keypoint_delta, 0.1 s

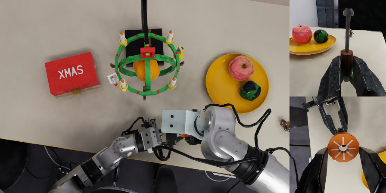R 109 676 81, -18 98 3, 9 -1 100, 39. L 104 759 82, 97 -9 22, 22 -1 -98, 14. Camera 828, 0 97 24, 100 0 0

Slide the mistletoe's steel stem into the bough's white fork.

R500505500506500541498501463 L500501500497500513503500487
